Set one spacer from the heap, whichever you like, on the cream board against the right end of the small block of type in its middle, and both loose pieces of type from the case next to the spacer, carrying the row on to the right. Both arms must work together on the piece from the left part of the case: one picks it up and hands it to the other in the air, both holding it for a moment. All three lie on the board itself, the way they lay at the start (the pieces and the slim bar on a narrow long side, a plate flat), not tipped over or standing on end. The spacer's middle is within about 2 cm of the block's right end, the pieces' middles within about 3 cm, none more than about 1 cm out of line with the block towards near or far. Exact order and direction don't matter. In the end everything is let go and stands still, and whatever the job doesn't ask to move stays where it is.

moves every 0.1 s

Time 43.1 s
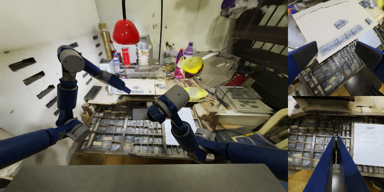C541 R508604333498579562600500503001e555598283 L472585363540581543580491441085e422586304 E500542

R500487505501499500499 L490502493498493501500
R501486506 L489502493498493501500
R501486506501499500499 L490501494498493502500
R500486505 L490502494498493502500
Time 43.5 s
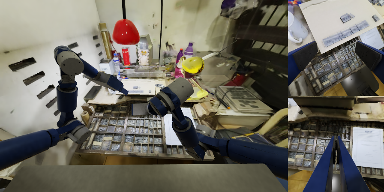C541 R509599336497578563600500505001e554595285 L467586360534583544586491450085e423587304 E500542

R500487505500499500499 L490501494498493501500
R500487506 L490501493498493501500
R501487506501499500499 L489502493498493502500
R501486506 L489502494499493502500
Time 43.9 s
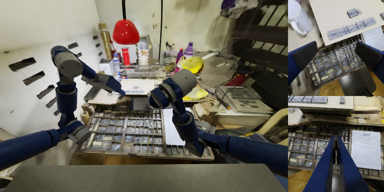C541 R509594338496577563600500506001e552591287 L463587358527585545591492460085e424587304 E500542

R500487506501499500499 L489501494499493502500
R500487506 L490502494498493502500
R500488507501498501499 L490502494498493501500
R499488509 L490502493498493501500
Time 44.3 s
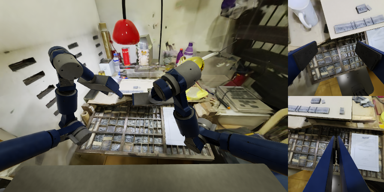C541 R509589341494577564600500508001e552588289 L458588355521587546595493470085e425587304 E500542

R499489510500498500499 L489501493498493502500
R499489510 L489501493498493502500
R499490509501498500499 L490501494498493502500
R498491510501497500499 L490503494498493502500
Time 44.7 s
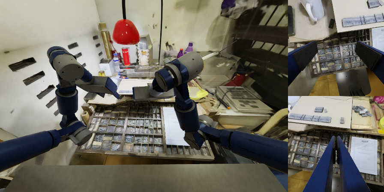C541 R508584345492576564599500511001e551585291 L454589352513589545598495480085e426587304 E500542

R497493512 L489504494498493501500
R497494513500498500499 L488504494497493501500e494499501
R497494512500497500499 L488503493497493502500e493498502
R497494511500497501499 L488503494498494502500
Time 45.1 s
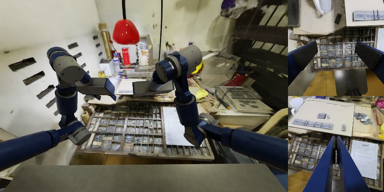C541 R507582350490576564599500515001e551583293 L449591349507590542599497490085e425587304 E500542

R498495511500497501499 L489506496498495501500
R498497511 L489508496497495501500
R497498511500498500499 L489509496496495501500
R497498511499497500499 L489508497496495501500
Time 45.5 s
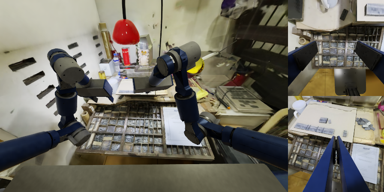C541 R506581354487576563598501519001e552581294 L445593348503592539600498497085e423588303 E500542

R497498510 L489508496496496501500
R497498510500498500499 L489509496497496501500e489502500
R498498507 L492507498498496501500e488501501
R498499507500498500499 L493508499497498501500
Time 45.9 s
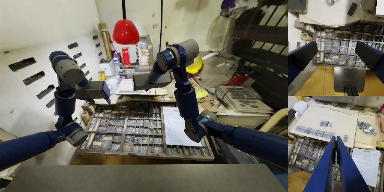C541 R505580358485577563598501522001e552580295 L441597346499594535600499504085e420589303 E500542

R497499508 L493510500497499500500
R497499509500498500499 L493511500497499500500
R498498509 L492512500496499500500
R498498508500498500499 L492512501496499500500e486503499
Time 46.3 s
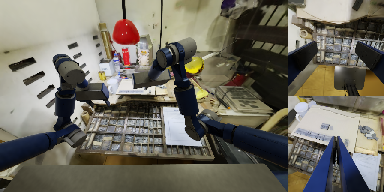C541 R503580362484577562597501525001e552578296 L438602347499595530600499505085e417591302 E500542

R497498508 L492512501496499500500e485503499
R498499509499498500499 L492512500496499500500
R498499508 L493510500
R498499508500498501499 L494510501497500500500
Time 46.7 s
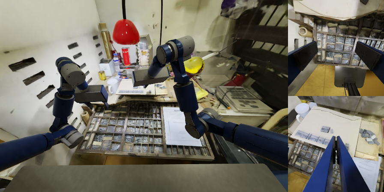C541 R502579365482577561596501527001e553577297 L435606347499597525600500506085e413593302 E500542

R497499508 L493512501496500500500
R498499508500498500499 L493512501497499500500e486502498
R497499508 L493512501497499500500e484502498
R497499509500498500499 L493513501496500500500
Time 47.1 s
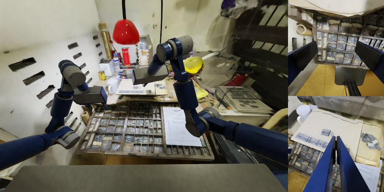C541 R501579368480577561595501530001e553575297 L432612347499598520600500507085e408594301 E500542

R497498509 L493513501496500500500
R498498509500498500499 L493512501497500499500
R498499507 L494511501497499499500
R498500507500498500499 L495511501
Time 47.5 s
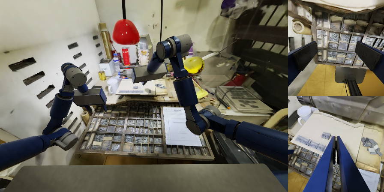C541 R500579372479577560594501533001e553574298 L429617348500599516600499507085e405595300 E500542

R497501508 L496512501498500500500
R497501509499498501499 L496514501e489502497
R497501508 L497514502498500500500e489502497
R498500509500498500499 L496514501
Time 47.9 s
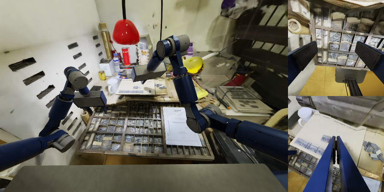C541 R499579375476577559594502535001e553572299 L428622348500599513600499507085e402597298 E500542

R498501509 L496513501498500500500
R498501508500499500499 L496513501
R497501507500498500499 L497511502498499500500
R498502505 L498511502
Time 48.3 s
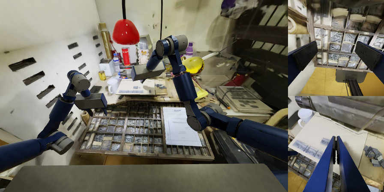C541 R498580379475577558593501538001e554571300 L427627349500599510600499507085e401599297 E500542

R499504503 L499510502
R499505502 L500509501
R499504502 L500508501
R499504502 L500508501
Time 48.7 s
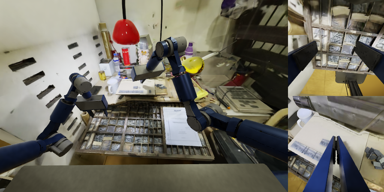C541 R498581380475577558593502538001e554571300 L427631350500599510600499508085e400600296 E500542

R499504502 L500507501
R499504501 L500506501
R499503501 L500505501
R499503501 L500505501
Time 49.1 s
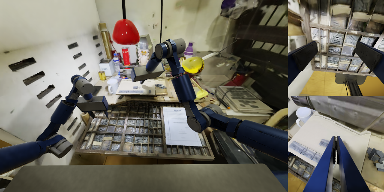C541 R497583380475577558592502538001e554572299 L427634350500599510600499508085e400601295 E500542

R499502501 L499504500
R500502501 L499504500
R500502501 L500504501
R499503501 L500504501
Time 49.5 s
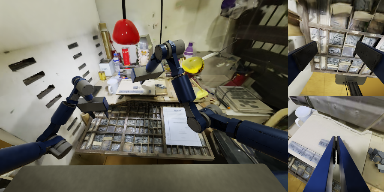C541 R497584381475577558592502538001e554572299 L426636350500599510600499508085e399602294 E500542

R499503501 L500505501
R499502501 L500505501
R499502501 L500504500
R500502501 L500504500
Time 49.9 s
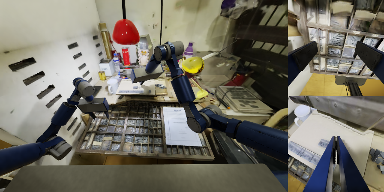C541 R496585381475577558592502538001e554573299 L427638351500599510600499508085e399603293 E500542

R500502501 L500504501
R499502501 L500503501
hold
hold
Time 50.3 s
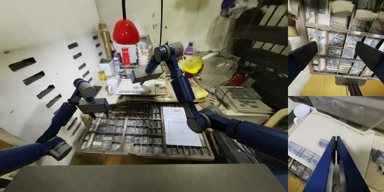C541 R496586381475577558592502538001e554573299 L427639351500599510600499508085e399603293 E500542

hold
hold
R501501500 L499504501499505500460
R502502500 L498507503498510500460
R502503499 L498508504497511501460
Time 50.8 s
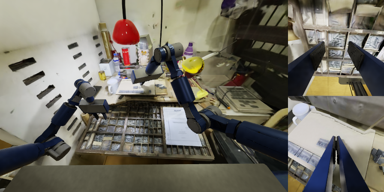C541 R497587381475577558592502538001e554574299 L426641351501600508600500498042e397602293 E500542

R501504499 L498508505497511501463
R501504500 L499507505498512500478
R502503500 L498507504498511500492
R501502500 L499504502499506500500
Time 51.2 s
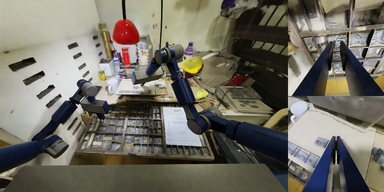C541 R497588381475577558593501538001e555575299 L425644353501600504598500482014e395600295 E500542

R501502500 L499504502499506500500
R501502500 L499505503498508500500
R501502500 L498505503498507500500
R500502499 L499504501500503500500
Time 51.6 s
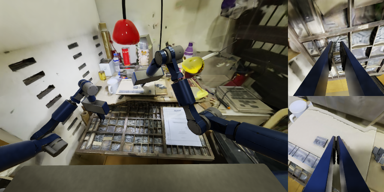C541 R498589381475578558593501538001e555576299 L425646354502600502596499473013e394599295 E500542

L500505500
R501501500 L500505500
L500504500
L500504500
